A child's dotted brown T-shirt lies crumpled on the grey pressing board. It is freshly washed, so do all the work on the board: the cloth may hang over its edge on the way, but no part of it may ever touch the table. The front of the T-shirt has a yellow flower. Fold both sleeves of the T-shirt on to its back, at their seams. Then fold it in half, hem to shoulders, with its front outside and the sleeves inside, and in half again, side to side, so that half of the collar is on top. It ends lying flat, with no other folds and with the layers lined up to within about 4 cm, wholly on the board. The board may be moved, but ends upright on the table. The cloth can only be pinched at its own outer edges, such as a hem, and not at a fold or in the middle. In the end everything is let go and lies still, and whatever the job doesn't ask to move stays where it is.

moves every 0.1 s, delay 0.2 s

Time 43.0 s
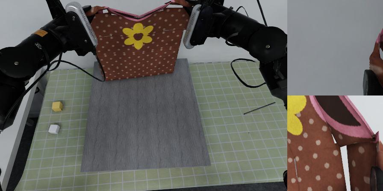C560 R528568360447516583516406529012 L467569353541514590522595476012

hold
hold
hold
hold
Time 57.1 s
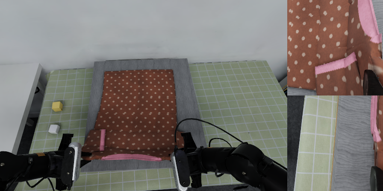C560 R523644275450585517486473595012 L460644276555581522491531406012

R510520495495496495490 L509523494492504503490
R511520495494496494490 L510523494492503503490
R509515495495497495490 L506518495494501503490
R509512495495497496490 L505515497495501503490
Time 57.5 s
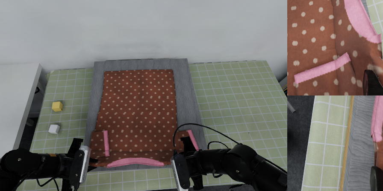C560 R525650274454588512481477595012 L462650273555583513486524404012

R509511496495497497490 L505513498496501503490
R509511496495497497490 L506513498496501503490
R508510495495497497490 L505513498496500503490
R507509495495497498490 L504512498496500503490
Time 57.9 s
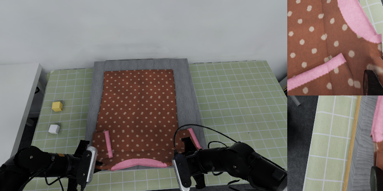C560 R527653274457590509478479595012 L465654272554584508484519403012

R507509495494497498490 L504511498496500503490
R507508495494498498490 L504511498496500503490
R505506495495498498490 L502510499497500502490
R504504496496499499490 L500508499
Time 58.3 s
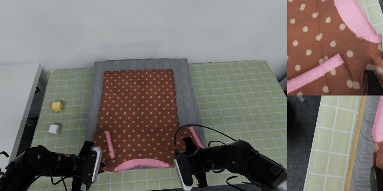C560 R529656274459591506475482595012 L467656271553585505483516403012

R502503496497499499490 L499506500
R502502496 L500505500
R501502496 L500504500
R501502496 L499504500
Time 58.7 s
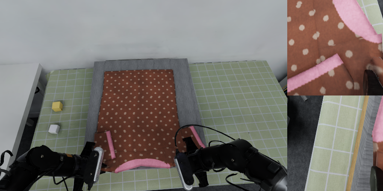C560 R530657274460591505474484595012 L468657271553585504483515403012

R501501496 L499504500
R501500498 L499503500
hold
hold
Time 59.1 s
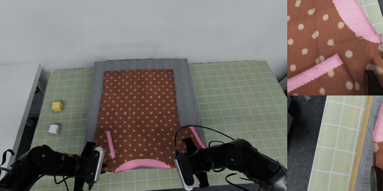C560 R530657274461592503473486595012 L468658271552585503483514402012

hold
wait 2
R500500495 L500500496
R500501490 L501501492500501501490
R500501487 L501501490
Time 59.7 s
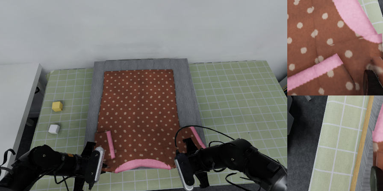C560 R531657273460592502473486595012 L468658271552585503483514402012

R500500491 L500499493
R500499493 L500498495
R500499493501501501490 L500498494
R501500491 L500498493501500501490
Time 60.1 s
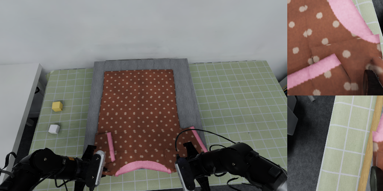C560 R531658270461592500473488596012 L468659268551586501482512402012

R501500491 L500498492
R500499493 L500498494
R499499497 L500498496
L500498498
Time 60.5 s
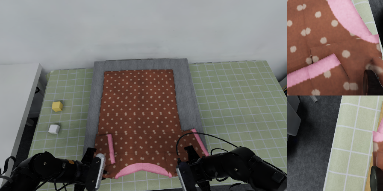C560 R531658266460592499473489596012 L468659266550587501482512402012

L501498499
R500499502 L501498500
R500499502 L500498500
hold
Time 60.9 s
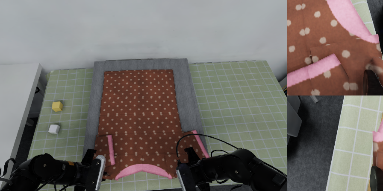C560 R531658266460592500474489596012 L468659265550587501482512402012

hold
hold
hold
hold
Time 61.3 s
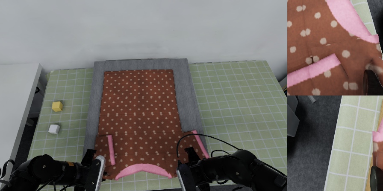C560 R531658266460592501474487596012 L468659265550587502482513403012

R500500506 L500500506501501501490
R499500511 L500500511
R499500514 L499500515
R498500515 L499500516
R497499513 L500500515
R497499512 L500500515
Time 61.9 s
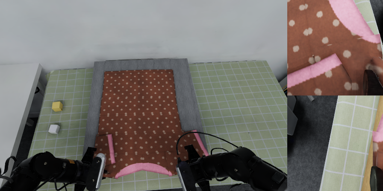C560 R531658269461592502474487596012 L468659267549587502481513403012

R497499511 L500500515
R497499511 L499500514
R497499509 L499500512
R497499506 L500499509
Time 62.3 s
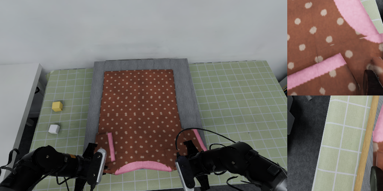C560 R531658272461592502474486596012 L468660270549587501481513403012

R498499503 L501499507
R498499502 L501499506
R498499501 L501499506
R498499501 L501499506
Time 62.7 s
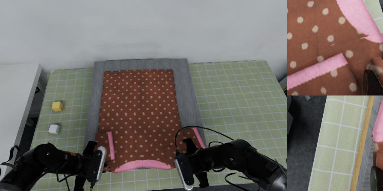C560 R531658274460592502474486596012 L467660271549587502480513403012

L501499505
L500500503
hold
hold
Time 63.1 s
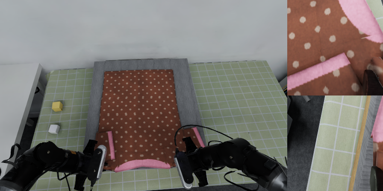C560 R530658275460591502474486596012 L467660273549587502480513403012

hold
hold
hold
hold
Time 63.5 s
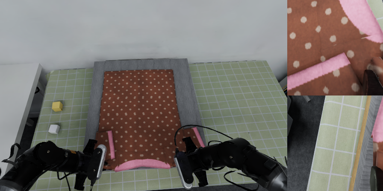C560 R530658274460591502474486596012 L467660273549587502481513403012

R500500500500500499514 L500499499500500500514
R501499500500500498513 L500498499499500500513
R503485500503503500518 L498485501501501500518
R505471501505505501509 L497472502503502500509
R508465504507511502505 L497466517504500500505
R511466506507515502500 L498466531505498500500
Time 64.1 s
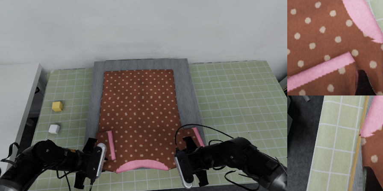C560 R531656275460592504476486596029 L467657274550587504481515403029

R514477508505521501500 L501476547505496500500
R516485509503524501500 L503486556503495501500
R515491511502527501500 L506494561501495501500
R515494512502528502500 L508497565502495501500
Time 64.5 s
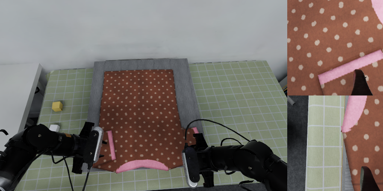C560 R534647276460590516494480598031 L468647287551586511483522404031

R514496514503529503500 L509498567503496501500
R514496515504529504500 L510498567504496501500
R513496515505529505500 L510497567505497502500
R513495515506529506500 L511497566506497502500
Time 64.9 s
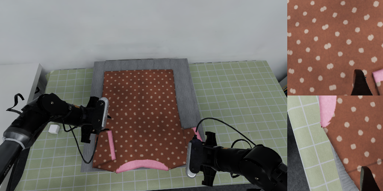C560 R539645280468590529528480594031 L470646312550585516488525404031

R513494514506529506500 L511497566506497501500
R513494514507529507500 L511496566506496501500
R513494514507528507500 L510496566507496500500
R512494514508527508500 L511496565507496500500
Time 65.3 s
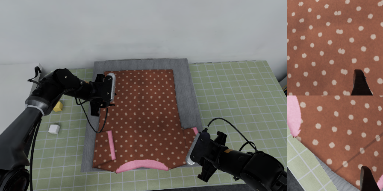C560 R544644283475588540555479581031 L473645333549584523491531405031

R512493515509527508500 L511496565508496500500
R512493515509527508500 L512496564509496499500
R513497514509526507500 L511497561510495499500
R514502513509526506500 L511499558510495499500
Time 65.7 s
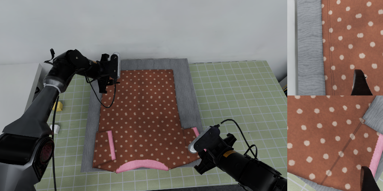C560 R548643288484583553579478558031 L475644358548581534497541409031

R512516510507523503500 L510513546506496500500
R511526507506521500500 L509525536502497500500
R507521504504513499500 L506522518
R504510502503506499500 L504513505
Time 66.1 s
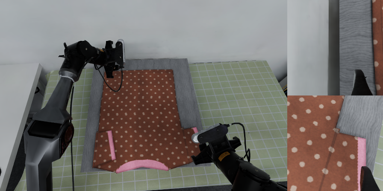C560 R551645291496578563593480531031 L478647377547576545502550414031

R502502501 L503501498
L504494498
L504494498
L503495497
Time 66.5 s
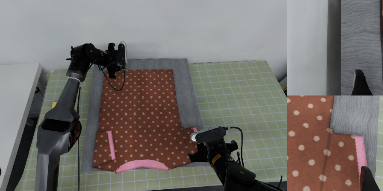C560 R552648292501576565595480522031 L478653381547576544502549413031

L503498497
L502498498
L501498499
L500498499
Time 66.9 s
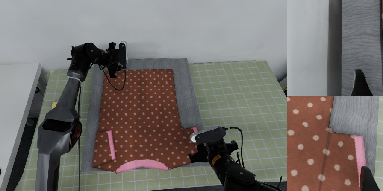C560 R552649292501576565595479523031 L479652380546577544502549413031

L500497500
L499497500
hold
hold
hold
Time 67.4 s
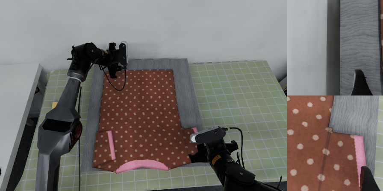C560 R552649292502576565595478523031 L479652380546577544502549413031

hold
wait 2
R502510506 L503509503
R503518511500501500500 L506516505
R503521514500501500500 L507520507
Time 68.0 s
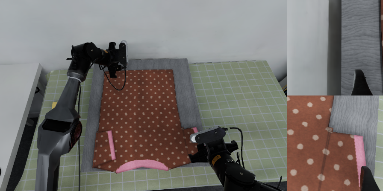C560 R553649292502576565595478523031 L479652380546577544502549413031

R499519511 L506522507
R497516508 L504520506
R497514505500499503500 L502517506
R497510504500499503500 L502514505
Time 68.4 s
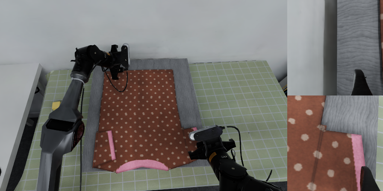C560 R555655295505576565595475521031 L481657381546577543502548412031

R497509502 L503512503500501500500
R497509502 L503513502
R498509501 L503514501
R498509501499499502500 L503514501
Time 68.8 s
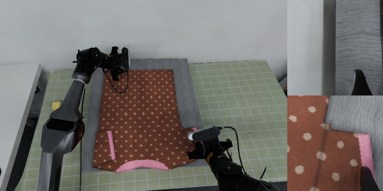C560 R554659296503576565595477522031 L480660382545577544502549413031

R498509501 L503513501
R498506500 L502511501
R498504500 L502510500
R497503500 L502510500
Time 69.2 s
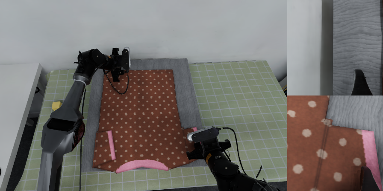C560 R554661297503576565595477522031 L481661382546577544502549413031

R497503499 L501510500
R497503499 L501511500
R497503499 L501511500
R498503499 L501510500
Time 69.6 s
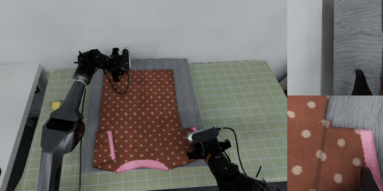C560 R554662297503575566595477522031 L481661382546577545502549413031

R499502499 L501509500
R499502499 L500509499
R499502499 L500508499
R499501499 L500508499
R499502499 L499507498
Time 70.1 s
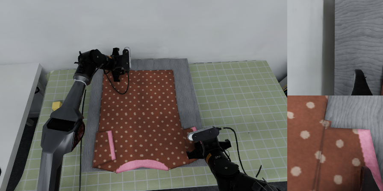C560 R554662297503576565595478522031 L482661383547576545502550413031

R499502499500499500469 L499507498498500501469
R499501499500499501469 L499506499498501501469
R501501499500500500482 L499504499499500501482
R500500499500500500488 L498502499499500501489
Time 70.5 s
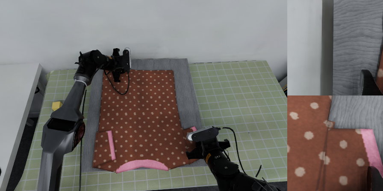C560 R554662297501576565595479523013 L482663383547576545502550413012

R501500499500500499488 L498502498499500501489
R501500499500500500488 L498502498498500501489
L498502498
L498501498
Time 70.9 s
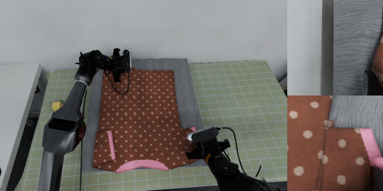C560 R553662297501576565595479523013 L482663383547576545502550413012

L498501498
L498501499
hold
hold
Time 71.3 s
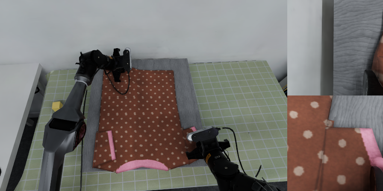C560 R553662297501576565595479523013 L482663383547576544502550413012

hold
hold
R493486497502500492490
R486471494505499484490
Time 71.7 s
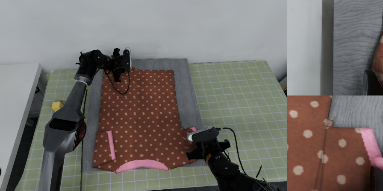C560 R554662297501576565595479523013 L482663383547576544502549413012

R481458494507500479490
R479451497507501478490
R471451499507501484490
R465452500507500489490
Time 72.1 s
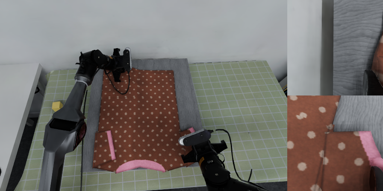C560 R548655294510572568590464524013 L482663383547577544502549413012

R462470500503501498490
R464486501500502503490
R469497500498502505490
R479498501499502504490
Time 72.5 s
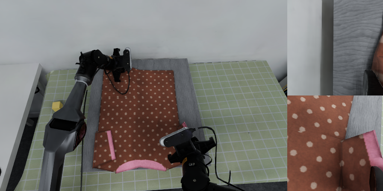C560 R535643294516568572586454524013 L482663383547577544502549413012

R484501501499503505490
R486504502499504506490
R485506502498504507490
R486505502499503507490
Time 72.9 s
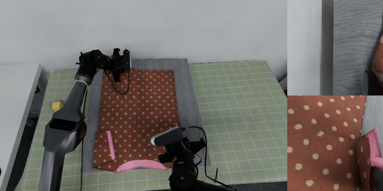C560 R531645293515570570587457524013 L482663383547577544502549413012

R487503502499503506490
R488502503499503506490
R489502503499503506490
R489502503499503506490
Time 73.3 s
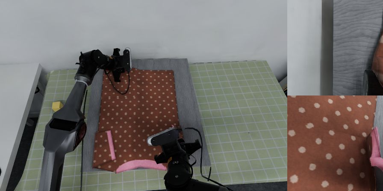C560 R528649293514572568589461524013 L482663383547577544502549413012

R491501504500502505490
R492498504500502504490
R494496504501502503490
R496495504501502503490
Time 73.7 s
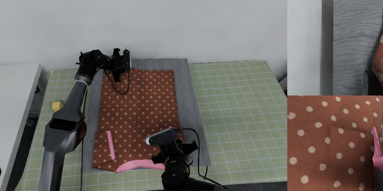C560 R526651292512574566590464524012 L482663383546577544502549413012

R496495504501502503490
R496495504501502502490
R497496503
R498497502
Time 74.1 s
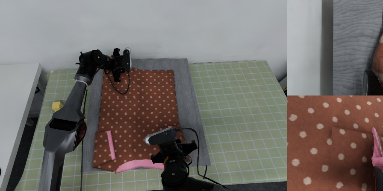C560 R525651293512574566591465523012 L482663383546577544502549413012

R500498501
hold
hold
R502500500
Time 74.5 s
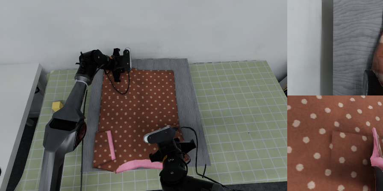C560 R524650293511574566592467522012 L482663383546577544502549413012

hold
hold
hold
hold
hold
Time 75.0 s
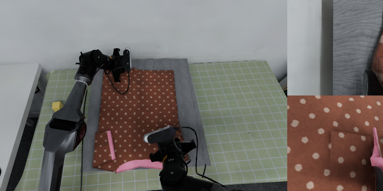C560 R524650293512574566592466522012 L482663383546577544502549413012

hold
R500500500500499500514 L500493500504501500490
R500499500499499500512 L500486499508502500490
R500485496497497504518 L500479501513502500490
R499471492496494508509 L500473504517501500490
